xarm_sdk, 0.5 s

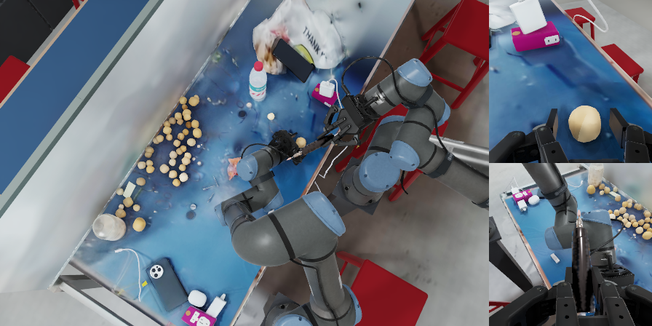R 199 -238 333, 39 64 -67, 85 -52 0, 24. L 274 -308 28, -31 -76 -57, -93 37 0, 59. Camera 199 181 1413, 15 -22 -96, -86 -51 -2
right.set_servo_cartesian([199.4, -237.8, 333.1, -179.7, -48.0, 58.4])
right.set_gripper_position(229)
left.set_servo_cartesian([274.4, -307.8, 28.2, 179.7, -55.0, -111.7])
left.set_gripper_position(568)

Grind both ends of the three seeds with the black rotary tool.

right.set_servo_cartesian([199.4, -237.9, 332.8, -179.7, -48.0, 58.4])
right.set_gripper_position(2)
left.set_servo_cartesian([272.6, -309.8, 21.6, 179.6, -54.9, -111.6])
left.set_gripper_position(562)
